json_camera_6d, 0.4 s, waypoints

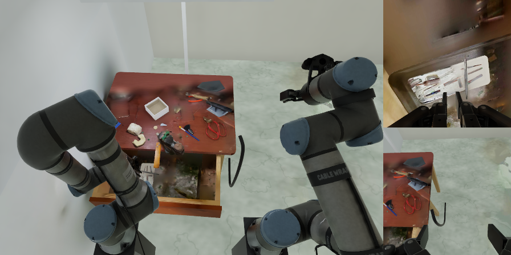R 366 -94 814, 3 7 100, 100 4 -3, 88. L -277 242 1228, 34 53 78, 31 -84 44, 17. Camera 1068, -2 -56 -83
{"right": {"position": [0.366, -0.094, 0.814], "rotation": [0.045, -0.996, 0.072, 0.999, 0.043, -0.032], "gripper": 0.088}, "left": {"position": [-0.277, 0.242, 1.228], "rotation": [-0.886, -0.094, 0.453, 0.314, -0.842, 0.439], "gripper": 0.017}}

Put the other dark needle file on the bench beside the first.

{"right": {"position": [0.366, -0.094, 0.814], "rotation": [0.045, -0.996, 0.072, 0.999, 0.043, -0.032], "gripper": 0.088}, "left": {"position": [-0.208, 0.243, 1.272], "rotation": [-0.923, 0.100, 0.372, 0.083, -0.892, 0.445], "gripper": 0.016}}
